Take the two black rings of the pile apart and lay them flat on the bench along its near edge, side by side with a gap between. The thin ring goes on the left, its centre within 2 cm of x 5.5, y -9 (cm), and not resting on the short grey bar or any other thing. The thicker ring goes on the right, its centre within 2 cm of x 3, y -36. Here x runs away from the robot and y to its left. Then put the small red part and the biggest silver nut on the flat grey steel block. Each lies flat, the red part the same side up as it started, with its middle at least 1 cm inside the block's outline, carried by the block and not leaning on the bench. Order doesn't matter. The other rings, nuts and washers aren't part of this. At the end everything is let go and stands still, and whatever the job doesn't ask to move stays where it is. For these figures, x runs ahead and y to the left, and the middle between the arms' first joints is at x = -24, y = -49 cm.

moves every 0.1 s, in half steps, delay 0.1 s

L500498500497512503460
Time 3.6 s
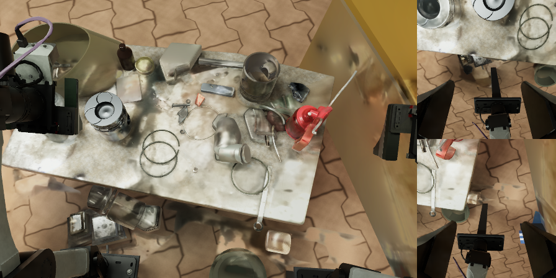C569 R598650303499590544600503496087 L426647314504589546600499493087

L503494499496526507460
L507504498492540510460
L511512493489550513476
L523530489487558513483
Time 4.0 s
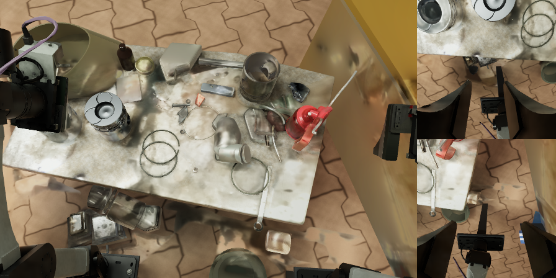C569 R598650303499590544600503496087 L425648316505590544599502484035

L532544487487562513495
L540564488485562512500
L543568491489562513500
L549562500496560511500
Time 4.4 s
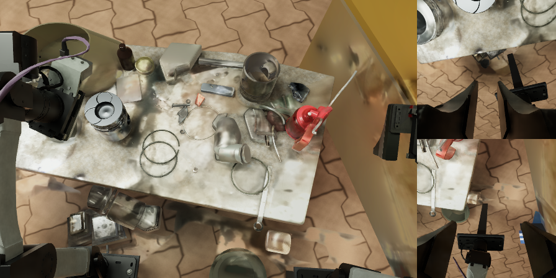C569 R598650303499590544600503496087 L429657313510594532590505458025

L552556503501558511500
L539534505506544508500
L539534505508540509500
L540540505508540509500
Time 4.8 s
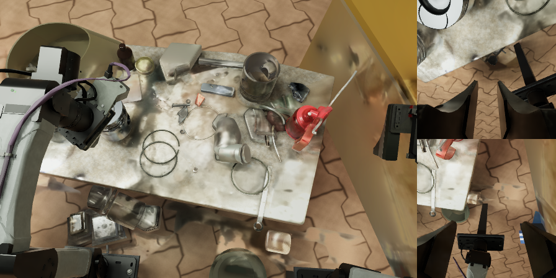C569 R598650303499590544600503496087 L436669313513597523576505435025

L539538503506538508500
L540540505503538510500
L542542508502540511500
L539542505501536511500
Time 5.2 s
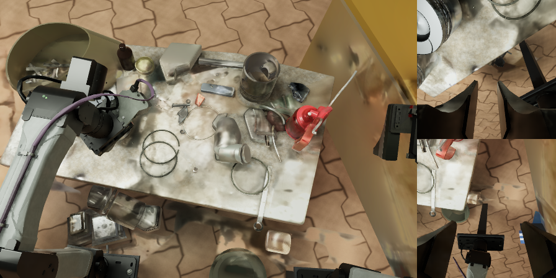C569 R598650303499590544600503496087 L443676312514597519563507422025

L543552504498538512500
L544560507496540513500
L539554505496536511500
L540556505496540513500
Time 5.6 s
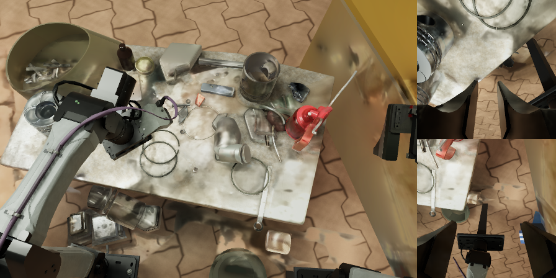C569 R598650303499590544600503496087 L451684312513598515546507412025

L545558505496544513500
L535546503496536511500
L533550503494540513500
L533550503493542515500
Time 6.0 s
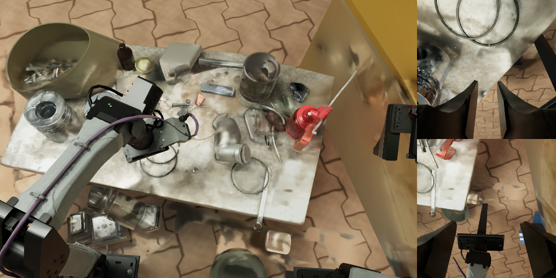C569 R598650303499590544600503496087 L458693312511599510528506404025

L523538501494534513500
L523542495491540514500
L518540496491542514500
L512536496494536513500
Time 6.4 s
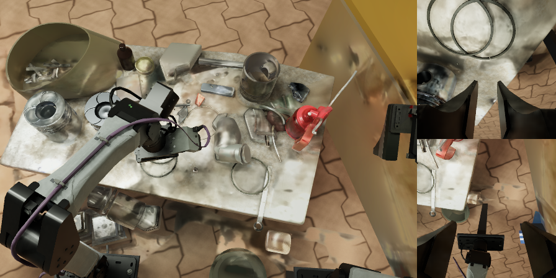C569 R598650303499590544600503496087 L463699313508599506511505401025

L511538493491538514500
L502532494491536514500
L502532494491536514500
L498526493492530512500
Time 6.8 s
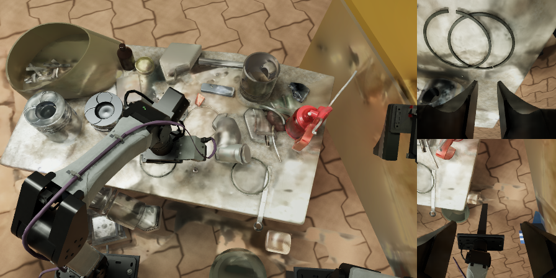C569 R598650303499590544600503496087 L465704314505600502495503400025

L496522492494524511500
L492522491495518509500
L493526489495516509500
L493528489492516510500
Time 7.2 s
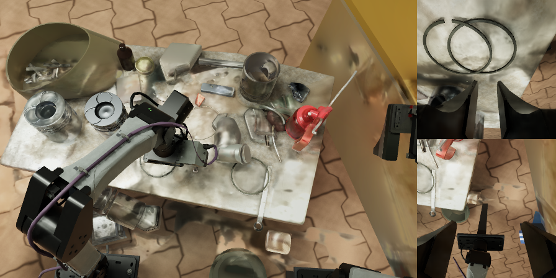C569 R598650303499590544600503496087 L466706314503600501486502401025

L493528489492516510500
L492520491493512508500
L491514489493510508500
L491510489496508507500
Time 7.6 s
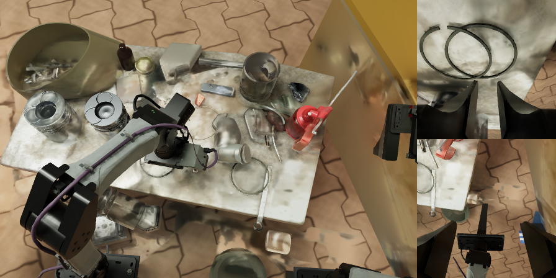C569 R598650303499590544600503496087 L466709314502600500482501402025

L491510489496506507500
L491510489494506506500
L491508489494506506500
L494506487494506506500
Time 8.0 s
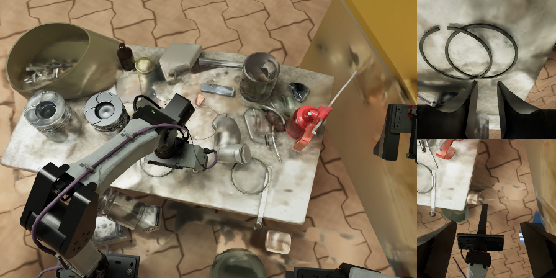C569 R598650303499590544600503496087 L466709314502600500480501402025

L494504487494504506500
L493502489496502505500
L491502489
L492500491
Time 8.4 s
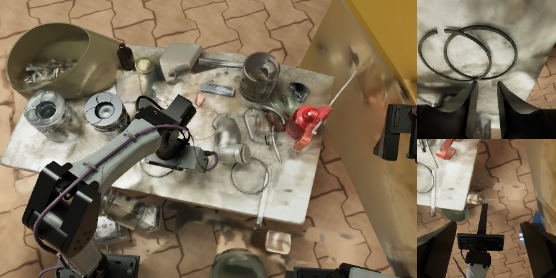C569 R598650303499590544600503496087 L466710314500600500478500402025

L494498492
L497498497
hold
hold
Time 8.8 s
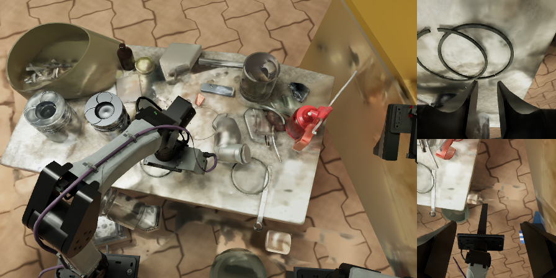C569 R598650303499590544600503496087 L465710313499600498478498402025

hold
L499522502
L496544505
L499556508
L506558519506500496500
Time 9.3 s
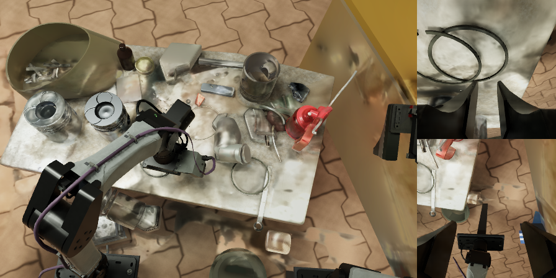C569 R598650303499590544600503496087 L464713310497600495478495403025

L513546525508500494500
L514536528509500492500
L514524528509500492500
L511516523508500494500
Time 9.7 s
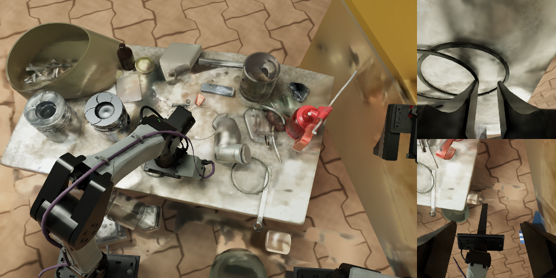C569 R598650303499590544600503496087 L464720310496600495478494403025

L510510520508498494500
L509508518506498494500
L507508517506498496500
L507506517506498496500
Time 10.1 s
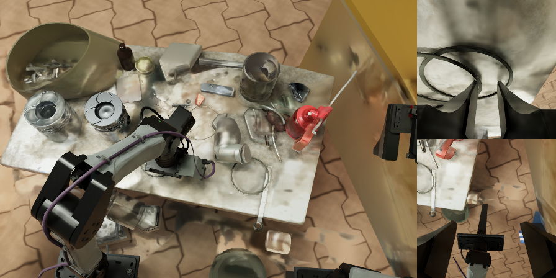C569 R598650303499590544600503496087 L464721311497600496477495403025

L504506514506498496500
L503504510
L500502506503498499476
L499500504500498500476
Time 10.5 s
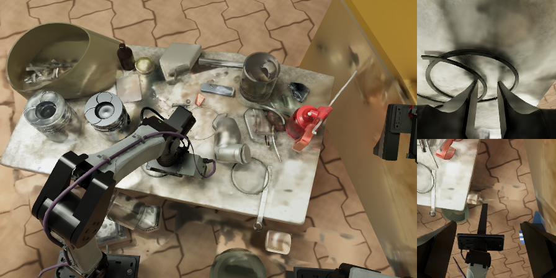C569 R598650303499590544600503496087 L465722313499600498478498403018

L499498502500500500489
hold
hold
hold
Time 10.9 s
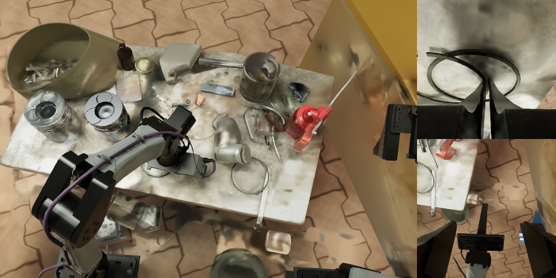C569 R598650303499590544600503496087 L465722313499600499478498403005

L497484501
L497468501
L500454500
L502440501
L503448499
L501456496
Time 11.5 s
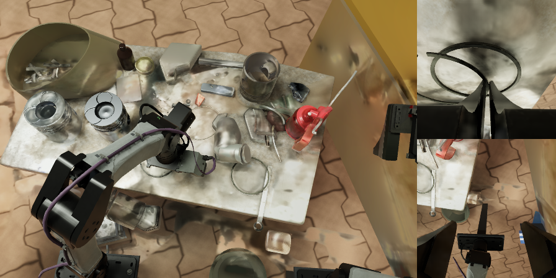C569 R598650303499590544600503496087 L465719314498600498478497402005

L500464494
L501464496
L503466499
L504466501
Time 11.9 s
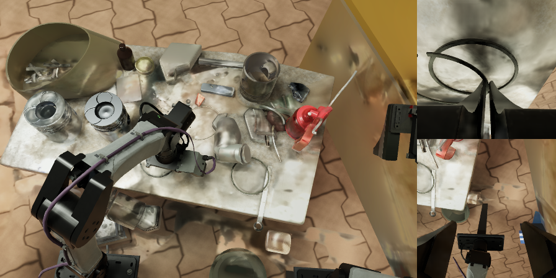C569 R598650303499590544600503496087 L464718313497600496478496402005

L506468502
L504478501
L503492499
hold
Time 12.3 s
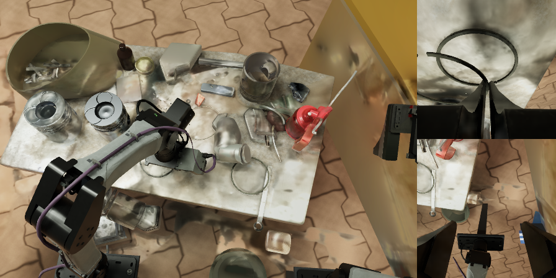C569 R598650303499590544600503496087 L465714313499600499478498402005

L501504498
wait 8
L493500496
L485496489500498500496
L461496472500496500496
L437496455
L434496459
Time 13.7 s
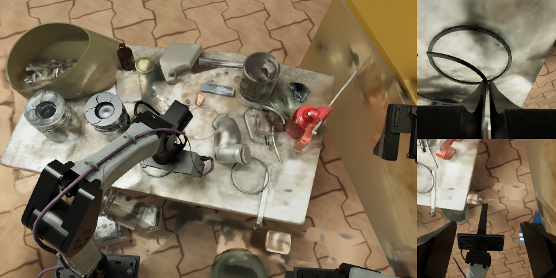C569 R598650303499590544600503496087 L462714310498600497478497402005

L434496465503496497496
L433502467
L426504462503496499497
L449504476
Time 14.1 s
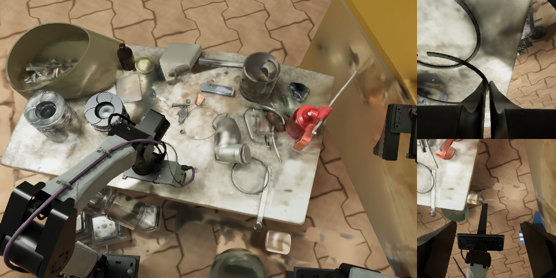C569 R598650303499590544600503496087 L450713303498600496481496402005

L449504483
L436506483
L418508474504498499496
L442504485
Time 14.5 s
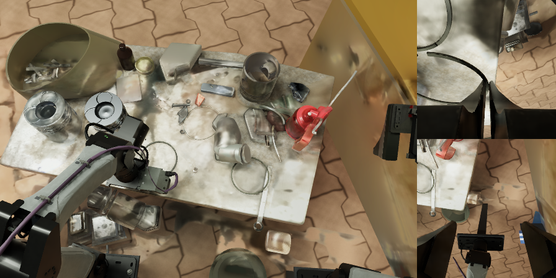C569 R598650303499590544600503496087 L439713298498600496484496401005

L442508495
L434512503503504499496
L415518503503500499496
L442512504
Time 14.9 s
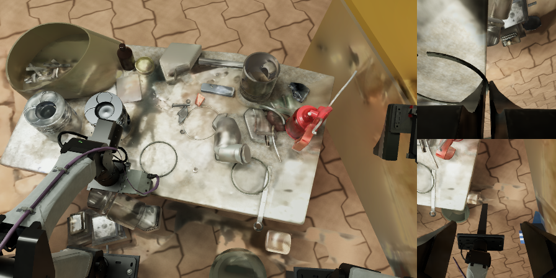C569 R598650303499590544600503496087 L428714296499600496486496401004

L452514516504506499497
L456516523504506499496
L451520526
L457522528
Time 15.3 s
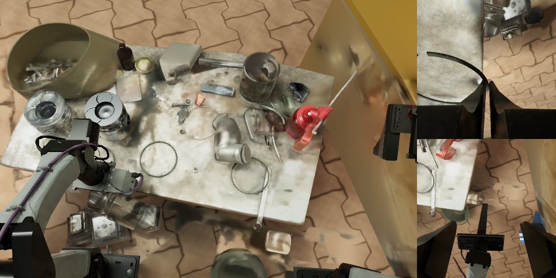C569 R598650303499590544600503496087 L420715297499600497487497401004

L469520530504502499496
L474516533506502500497
L478512535506500500497
L483510532506500500497
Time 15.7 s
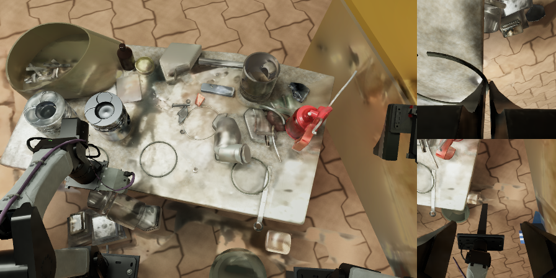C569 R598650303499590544600503496087 L415718298500600496486496401004

L487512527
L490516522
L491520520
L492520516
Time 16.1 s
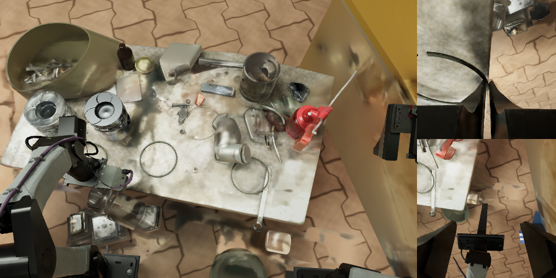C569 R598650303499590544600503496087 L413719301500600497485497401004

L494516513
L495514509
L494514506
L494514504
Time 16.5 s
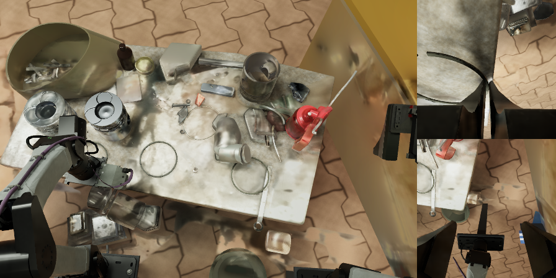C569 R598650303499590544600503496087 L413720302499600498485498401004

L495512503
L497512503
L497510501
L498508499
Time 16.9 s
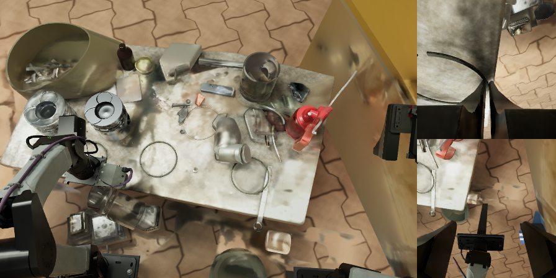C569 R598650303499590544600503496087 L413721303499600498486498401004

L499504497
L501504496
L502504494
L502504494
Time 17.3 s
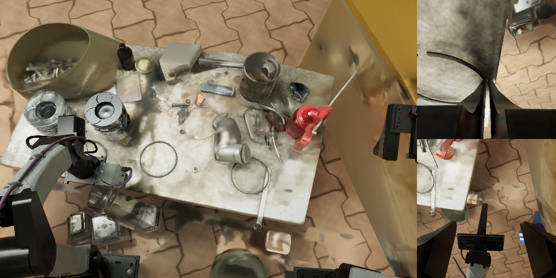C569 R598650303499590544600503496087 L412721303499600499486499401004

L503502497
hold
hold
hold
L502500501500500500521
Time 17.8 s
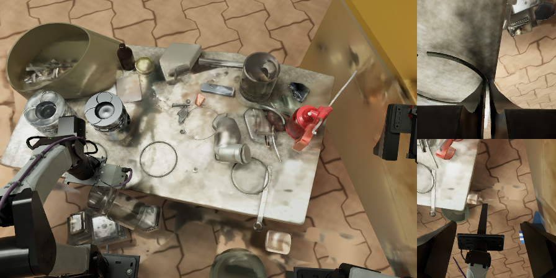C569 R598650303499590544600503496087 L412721302499600498486498401004

L502500501500500500521
L502500501500500500516
hold
hold
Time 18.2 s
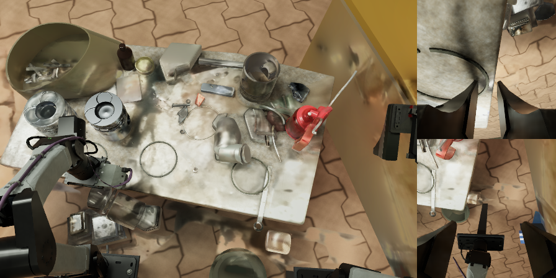C569 R598650303499590544600503496087 L412721302499600498486498401024

hold
L502472501501494498500
L502444501503490497500
L523426501507476492500
L546414503513464487500
L572426499514456484511
L590444495511454480511
